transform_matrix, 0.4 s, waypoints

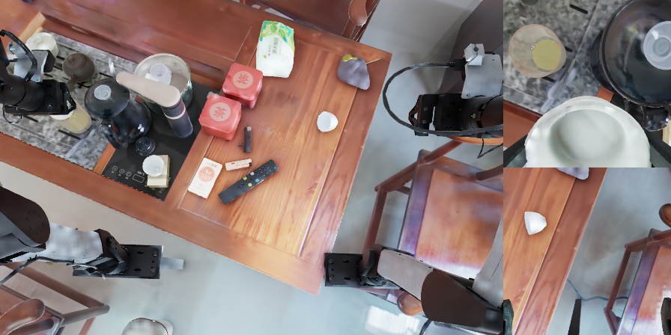R 273 -353 316, 47 -1 -88, 2 -100 2, 98. L 329 434 191, 32 3 -95, 8 -100 0, 62. Camera -6 -11 819, 31 0 -95, 4 -100 1
right matrix: 0.883 0.024 0.468 0.273 0.030 -1.000 -0.005 -0.353 0.468 0.019 -0.884 0.316; gripper: 0.098
left matrix: 0.944 0.078 0.319 0.329 0.073 -0.997 0.028 0.434 0.321 -0.003 -0.947 0.191; gripper: 0.062

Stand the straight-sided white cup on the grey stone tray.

right matrix: 0.883 0.024 0.468 0.273 0.030 -1.000 -0.005 -0.353 0.468 0.018 -0.884 0.316
left matrix: 0.911 0.264 0.316 0.402 0.249 -0.965 0.086 0.572 0.328 0.001 -0.945 0.138; gripper: 0.059
